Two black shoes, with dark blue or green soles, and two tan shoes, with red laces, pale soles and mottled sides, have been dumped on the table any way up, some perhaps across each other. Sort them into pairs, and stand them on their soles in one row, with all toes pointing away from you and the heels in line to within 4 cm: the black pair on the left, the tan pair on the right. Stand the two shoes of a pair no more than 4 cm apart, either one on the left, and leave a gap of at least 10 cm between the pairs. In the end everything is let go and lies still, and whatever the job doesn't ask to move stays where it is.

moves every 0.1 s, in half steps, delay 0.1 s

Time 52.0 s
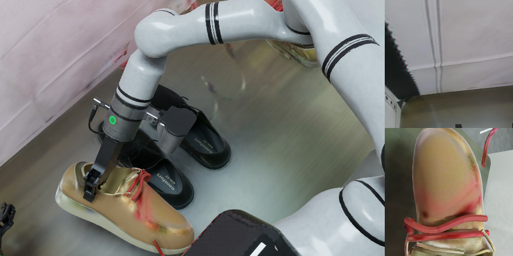C573 R456704278464569438480429433010e538635329 L404715267464580548579499561066e460676191

R582454565529448509491e512454516
R583458568528448510491e516460514
R588474568528446510491
R592480570528444510491
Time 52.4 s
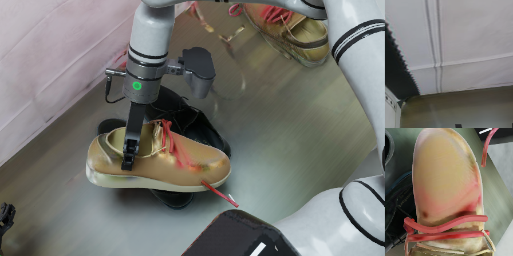C573 R474696291482579442516444419010e541625332 L404715267464580548579499561066e460676191

R590490573526444510491
R590498573524444511491
R590510573521444512491
R590520573521444512491
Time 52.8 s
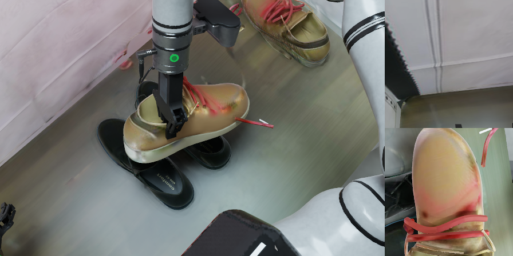C573 R492695305497588452555462426010e546620334 L404715267464580548579499561066e460676191

R589526575519444511491e541510507
R586528576517444510491e541514505
R586536576516442509491
R585534575516442509491
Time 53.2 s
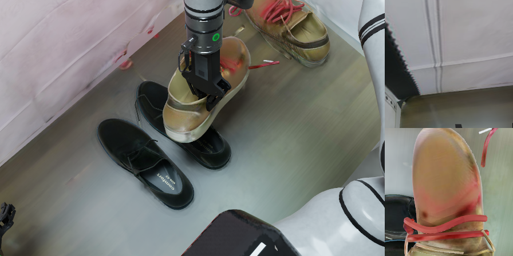C573 R509701320506593465586477455010e554620335 L404715267464580548579499561066e460676191

R584534577514444508491
R585536580514444508491
R582538581515444507491
R582536581515444507491
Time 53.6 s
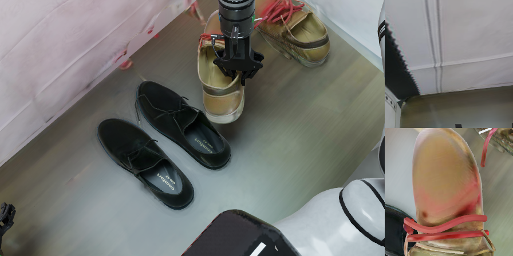C573 R525708335512597478599487495010e564621335 L404715267464580548579499561066e460676191

R580538580515442507491
R580540580515442507491e562514488
R579546577513444506491e559518487
R580552575514444504491
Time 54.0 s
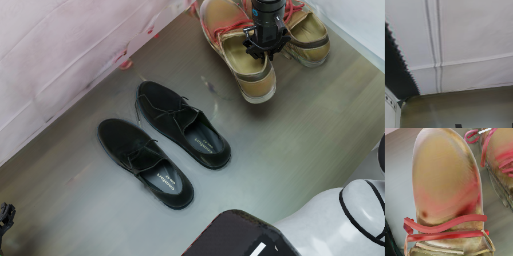C573 R539717351512599493592492539010e575622334 L404715267464580548579499561066e460676191

R573562568512450503491
R564572562512454503491
R546578540508468501491
R529578519504484500491
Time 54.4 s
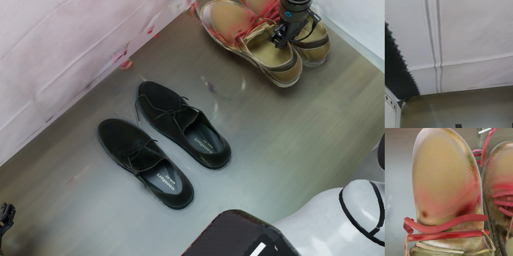C573 R552730363510599505574489566010e582627331 L404715267464580548579499561066e460676191

R509564509502492501491
R504552502
R502538501
R503530499
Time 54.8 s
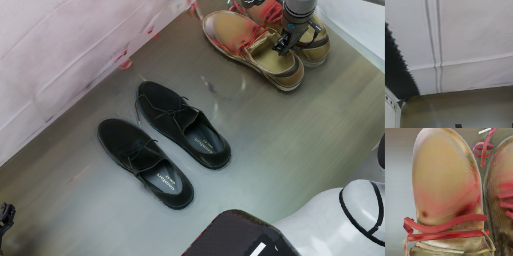C573 R552740364509599506572489569010e582633330 L404715267464580548579499561066e460676191

R502520501
R502514501
R502508501
hold
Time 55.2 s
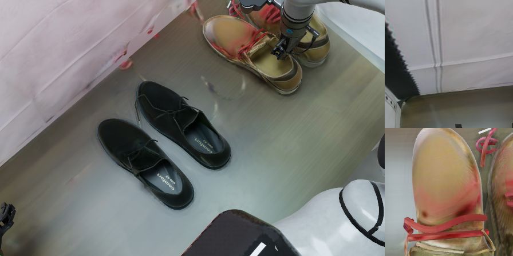C573 R553744364509599506572489569010e581636329 L404715267464580548579499561066e460676191

hold
hold
hold
R502500501500500500530
R502498501500500500530
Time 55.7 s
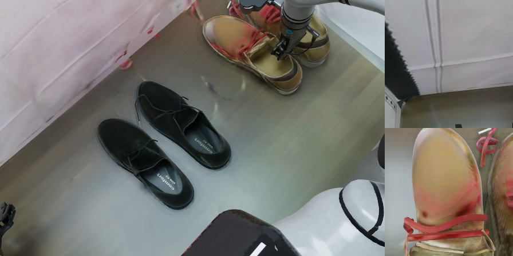C573 R553744364509599506572489569012e581636329 L404715267464580548579499561066e460676191

R502498501498500499524
R503498499498500499506
hold
R499498497
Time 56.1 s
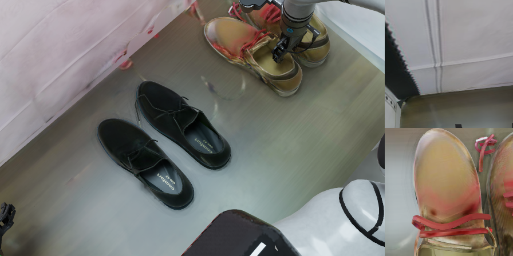C573 R553744364509599505572489569038e581635329 L404715267464580548579499561066e460676191

R501484498
R498470499
R496446500
R496428498
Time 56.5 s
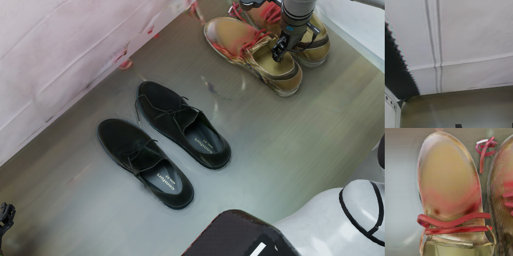C573 R552740363509599505572490569038e582633330 L404715267464580548579499561066e460676191

R492412507503500499512
R492408512503500499512
R489412515502498501518
R492418514500500500512
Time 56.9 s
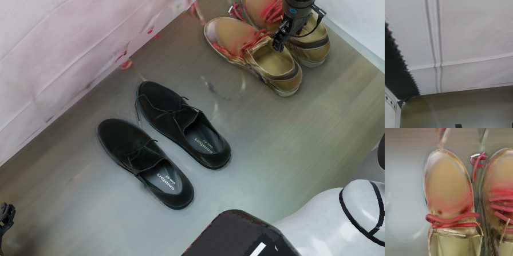C573 R550723364509599505572489569051e584623331 L404715267464580548579499561066e460676191

R493440510501500498512
R494458508501500498506
R497480503
R498492504
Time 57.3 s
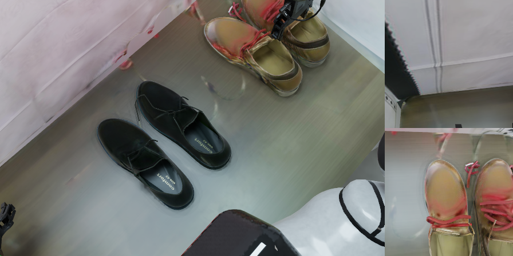C573 R549712366510599506572489569064e583617332 L404715267464580548579499561066e460676191

hold
hold
hold
hold
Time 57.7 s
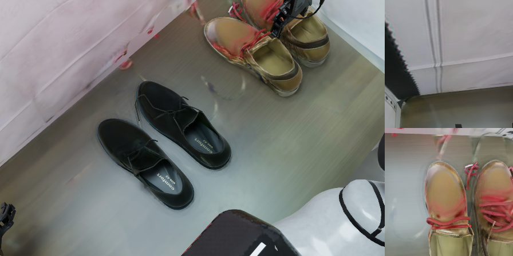C573 R549712366510599506572489569064e583617332 L404715267464580548579499561066e460676191

hold
hold
hold
hold
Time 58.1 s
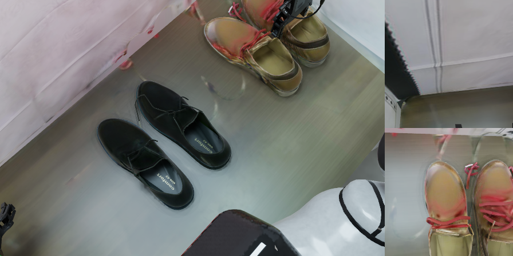C573 R549712366510599505572489569064e583617332 L404715267464580548579499561066e460676191

hold
hold
hold
hold
